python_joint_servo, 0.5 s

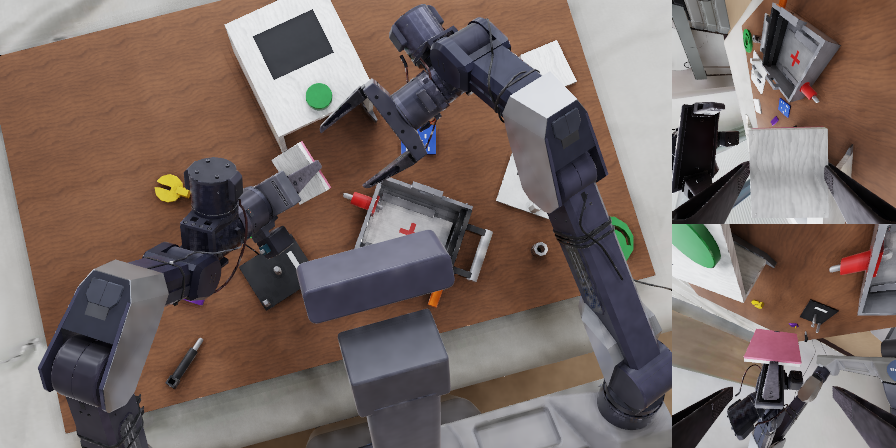R joints 19 129 -126 63 64 68, 386 -53 237, -30 91 -28, -86 -39 -33, 93. L joints -35 106 -58 -27 -14 138, 383 23 190, 37 -72 -58, 1 63 -77, 66. Camera 136 39 1342, 15 -4 -99, -28 -96 0
right.servo_j([0.331, 2.258, -2.201, 1.102, 1.114, 1.188])
right.gripper.move(0.093)
left.servo_j([-0.606, 1.849, -1.008, -0.478, -0.250, 2.416])
left.gripper.move(0.066)

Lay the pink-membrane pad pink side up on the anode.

right.servo_j([0.315, 2.269, -2.154, 1.008, 1.152, 1.254])
right.gripper.move(0.094)
left.servo_j([-0.630, 1.860, -0.896, -0.757, -0.312, 2.379])
left.gripper.move(0.025)
